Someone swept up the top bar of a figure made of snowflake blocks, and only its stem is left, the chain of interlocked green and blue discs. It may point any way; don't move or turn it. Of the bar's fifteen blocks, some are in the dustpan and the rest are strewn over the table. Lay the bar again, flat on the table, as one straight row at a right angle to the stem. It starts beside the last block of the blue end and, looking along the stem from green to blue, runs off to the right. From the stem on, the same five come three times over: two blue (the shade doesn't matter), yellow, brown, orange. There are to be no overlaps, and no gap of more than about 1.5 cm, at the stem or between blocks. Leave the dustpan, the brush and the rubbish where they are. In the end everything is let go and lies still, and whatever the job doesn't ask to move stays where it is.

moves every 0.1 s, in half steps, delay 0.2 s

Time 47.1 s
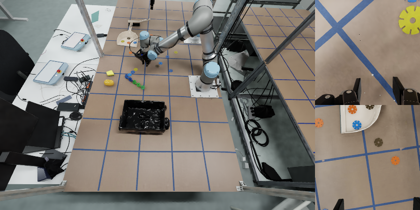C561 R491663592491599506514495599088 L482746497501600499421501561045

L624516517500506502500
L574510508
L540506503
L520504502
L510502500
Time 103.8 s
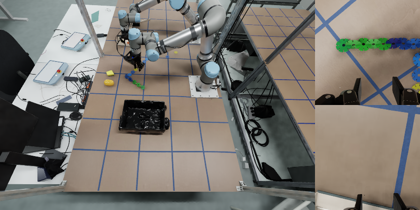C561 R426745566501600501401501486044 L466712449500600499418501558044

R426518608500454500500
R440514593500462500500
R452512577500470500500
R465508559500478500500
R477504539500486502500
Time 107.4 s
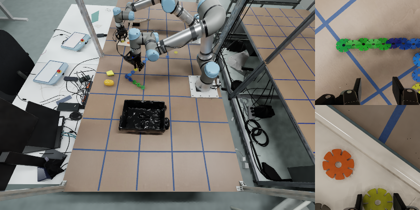C561 R409753590500600500413500451044 L466712449500600499418501558044

hold
hold
R500502500
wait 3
R502500500
R502498500500500498493
R502494500500500498493
R502484500500500498493
R500476500
R500450500
R500426498
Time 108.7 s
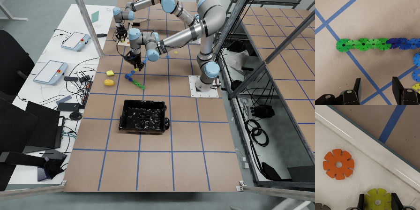C561 R409753590500600500413501451038 L466712449500600499418501558044

R498430500
R498442498
R498462500
R500476500
R500484500
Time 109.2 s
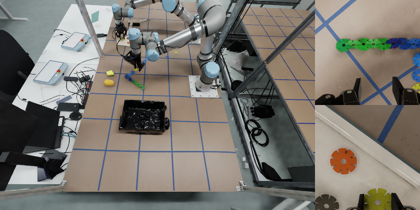C561 R409746590501600500413501451038 L466712449500600499418501558044

R500488500
R500490500
R500494500
hold
hold
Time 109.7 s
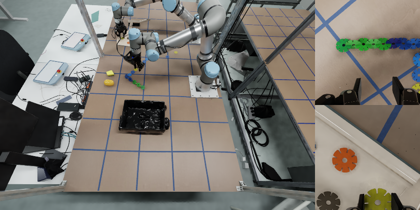C561 R409743590501600500413501451038 L466712449500600499418501558044

hold
hold
R500504500
hold
hold
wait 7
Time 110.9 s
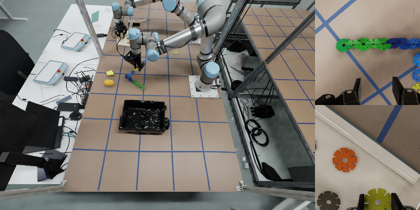C561 R409743590501600500413501451038 L466712449500600499418501558044

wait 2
R502498496
R508500486500504502500
R517500472500510502500
R533502451500518500500
R546500431500526500500
R562502415500534500500
R576504398500542500500
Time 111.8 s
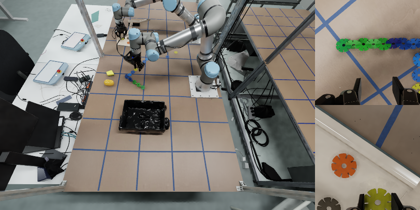C561 R410744589500600500412500453038 L466712449500600499418501558044

R592506386500548500500
R605506378500554500500
R621508371500558500500
R635508369500560500500
R647510371500562500500
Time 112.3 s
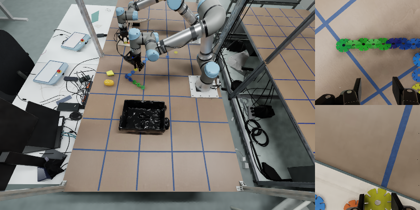C561 R421745573501600500403501475038 L466712449500600499418501558044

R657512373500564500500
R663512378500566500500
R670512386500566500500
R672512396500566500500
R672512406500562500500
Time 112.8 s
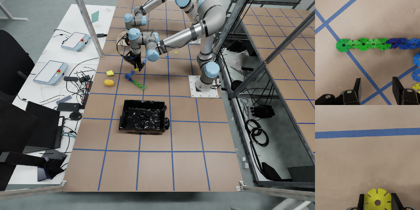C561 R440747555501600500400501504038 L466712449500600499418501558044

R668512418500560500500
R660512428500556500500
R649510441500550500500
R635510451500544500500
R617508461500538500500
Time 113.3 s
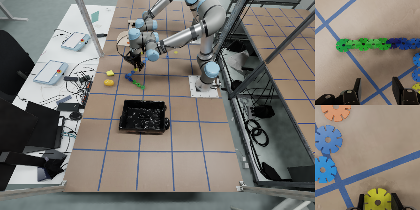C561 R467749540501600500408501539038 L466712449500600499418501558044

R595506470500530500500
R570504478500522500500
R546502487500514500500
R528500491500508500500
R516498496
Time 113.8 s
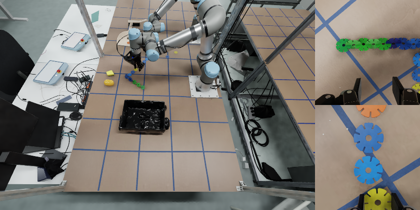C561 R483750534501600500417501555038 L466712449500600499418501558044

R510498498
R506498498
R504498498
R504498498
hold
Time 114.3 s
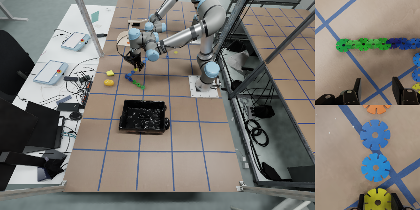C561 R486751534501600500419501558038 L466712449500600499418501558044

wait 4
R498506502
R500516502
R500522502
R500522502
R500518502
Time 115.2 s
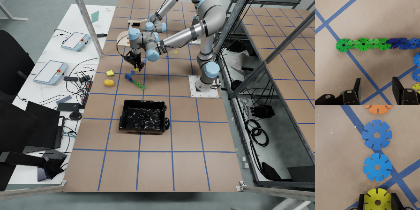C561 R486751533500600500419501558038 L466712449500600499418501558044

R500512502
R500508502
R500506502
hold
hold
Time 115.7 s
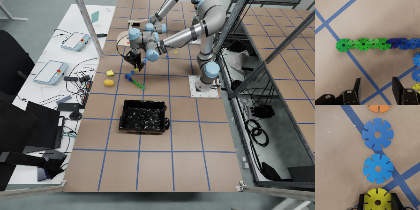C561 R486753533500600500419501558038 L466712449500600499418501558044

hold
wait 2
R500490500500500500506
R500484500500500500506
R482448518500500500506
R465414537500500502506
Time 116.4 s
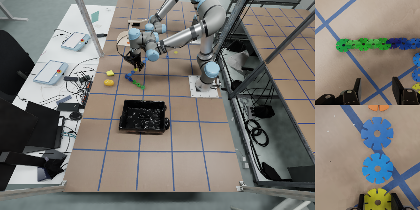C561 R486753534501600500419501558038 L466712449500600499418501558044

R447384555
R435366567
R449392553
R463422539
R478452520
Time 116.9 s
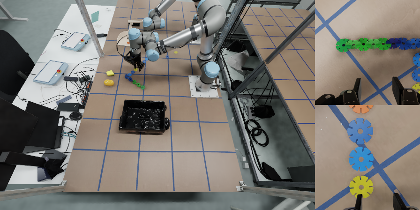C561 R482744538501600500419501558044 L466712449500600499418501558044

R488472510
R492484504
R494488500
R496492500
R498496498
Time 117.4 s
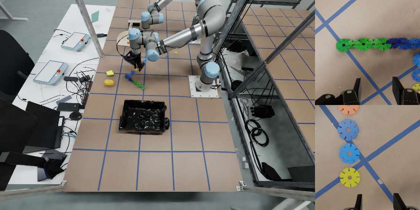C561 R478735543501600500419500558044 L466712449500600499418501558044

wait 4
R494502504
R478506514500494500500
R453510533500488500500
R421518556500478498500
R390524580500470498500
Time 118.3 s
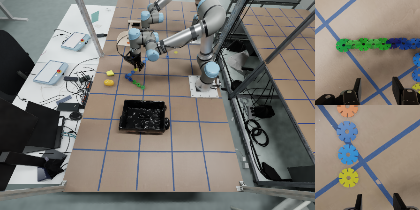C561 R477733543500600500419500558044 L466712449500600499418501558044

R366532607500464498500
R347538631500458498500
R335544654500452498500
R332548672500450500500
R336552686500448500500
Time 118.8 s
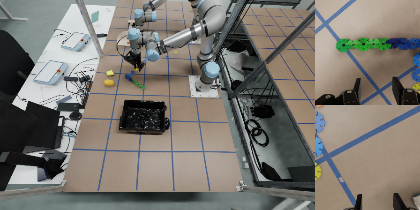C561 R460737556500600500410500544044 L466712449500600499418501558044

R346554693500448500500
R360556695500450500500
R378554687500454498500
R398550670500460498500
R419542644500466498500
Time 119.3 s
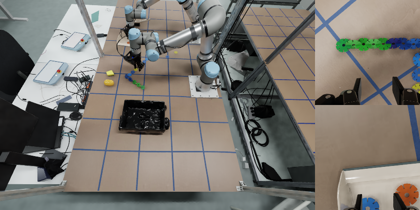C561 R436744583500600500402500519044 L466712449500600499418501558044

R442532609500474498500
R466524573500484500500
R481516542500490500500
R492510522
R496508512
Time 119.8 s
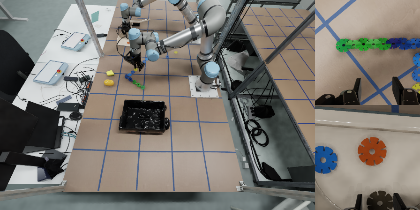C561 R424749602500600500400500502044 L466712449500600499418501558044

R498506506
R500506504
R500504502
hold
hold
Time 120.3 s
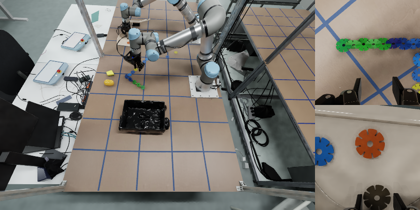C561 R423750604500600500400500501044 L466712449500600499418501558044

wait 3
R500502500
R500504500
R500506500
R500508500
R500510500
R500510500
R500510500
R500510500
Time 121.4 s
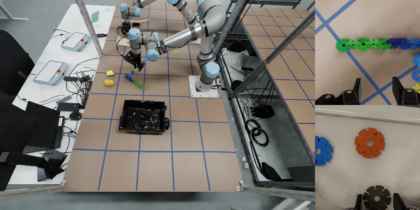C561 R423751605500600500400500501044 L466712449500600499418501558044

R502510500
R502510498
R502510498
R502512498
R502512498
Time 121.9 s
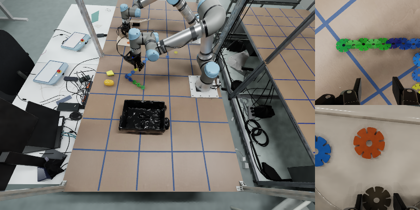C561 R423752605500600500400500501044 L466712449500600499418501558044

R502510500
R502508500
R502506500
R502504500
hold
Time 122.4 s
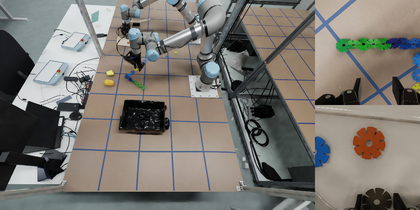C561 R423753605500600500400500501044 L466712449500600499418501558044

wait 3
R500498498500500498493
R500494498500500498493
R500484500500500498493
R500474500
R500442500
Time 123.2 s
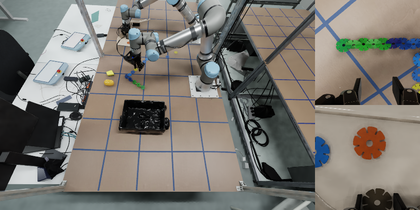C561 R423753605500600500400500501044 L466712449500600499418501558044

R498410500
R496382500
R496366500
R496390500
R496420500
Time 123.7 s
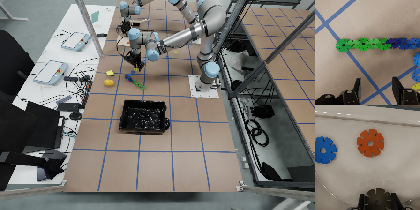C561 R424745605501600500400501501038 L466712449500600499418501558044

R498450500
R498470500
R498480500
R496486500
R498492500
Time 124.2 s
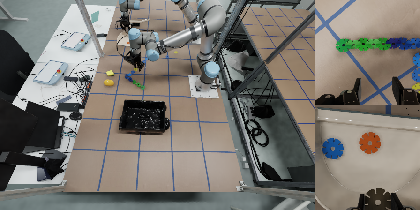C561 R423735605501600500400501501038 L466712449500600499418501558044

hold
hold
R500504500
R500506500
R500506500
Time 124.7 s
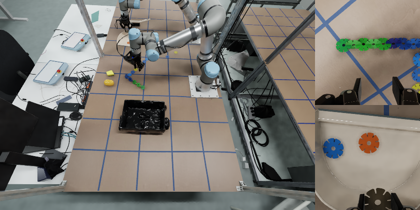C561 R423733605501600500400501501038 L466712449500600499418501558044

R500506500
R502506500
R502506500
R502506500
R502504500
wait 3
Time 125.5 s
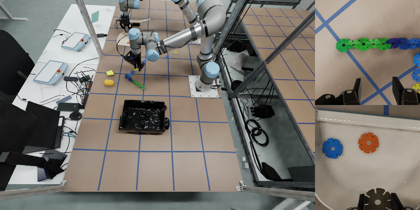C561 R423733605501600500400501501038 L466712449500600499418501558044

hold
R504500492500502500500
R515504470500506502500
R535512437500514502500
R558518401500522502500
R585524364500530502500
R614532335500536502500
R644538315500542500500
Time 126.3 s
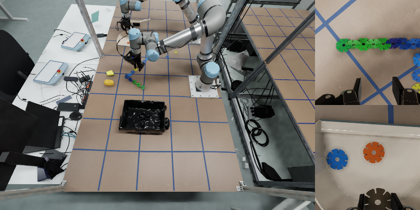C561 R427736598501600500400501506038 L466712449500600499418501558044

R670542304500548500500
R639532349500538500500
R655532351500540502500
R669534356500540502500
R689536356500544502500
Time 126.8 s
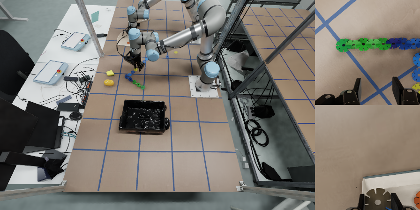C561 R447742572501600500404501527038 L466712449500600499418501558044

R703538362500546502500
R701536376500544502500
R686532398500540502500
R658524421500532502500
R619516445500524502500
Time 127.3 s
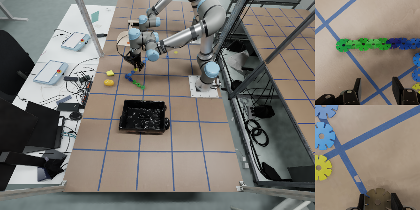C561 R475748551501600500412501547038 L466712449500600499418501558044

R577508464500516500500
R544502481500510500500
R522500490
R510498494
R504496496
